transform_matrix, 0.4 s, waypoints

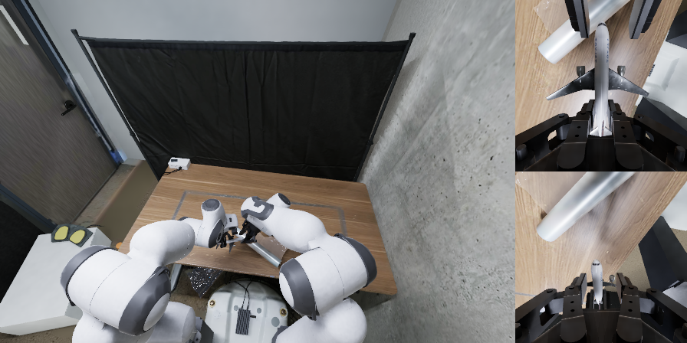R 394 29 160, -16 53 -83, -95 -30 0, 37. L 371 122 138, 2 -6 -100, -95 -31 0, 16. Camera -90 -57 1151, 69 4 -72, 9 -100 3
right matrix: 0.254 -0.953 -0.165 0.394 -0.791 -0.303 0.532 0.029 -0.557 -0.005 -0.831 0.160; gripper: 0.037
left matrix: 0.312 -0.950 0.021 0.371 -0.948 -0.312 -0.065 0.122 0.068 0.001 -0.998 0.138; gripper: 0.016

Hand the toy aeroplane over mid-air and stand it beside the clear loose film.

right matrix: 0.262 -0.951 -0.167 0.398 -0.792 -0.311 0.526 0.044 -0.552 -0.005 -0.834 0.141
left matrix: 0.311 -0.950 0.020 0.372 -0.948 -0.311 -0.065 0.122 0.068 0.001 -0.998 0.139; gripper: 0.000
